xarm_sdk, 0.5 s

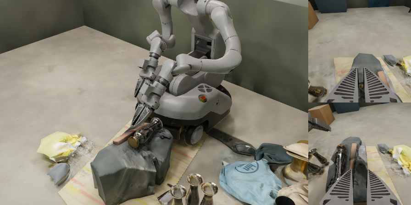R 458 -9 433, 71 17 -68, 9 -98 -15, 40. L 691 189 464, 71 -9 -69, -13 -99 0, 14. Camera 1588 1107 1470, -62 -55 -56, -66 75 0
right.set_servo_cartesian([457.5, -8.6, 433.1, -167.3, -45.7, -4.0])
right.set_gripper_position(285)
left.set_servo_cartesian([690.9, 188.7, 464.4, 180.0, -46.1, -7.4])
left.set_gripper_position(103)

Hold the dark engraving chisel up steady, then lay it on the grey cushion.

right.set_servo_cartesian([457.5, -8.4, 433.3, -167.4, -45.7, -3.9])
right.set_gripper_position(291)
left.set_servo_cartesian([687.7, 187.9, 463.4, 179.7, -45.7, -7.4])
left.set_gripper_position(108)
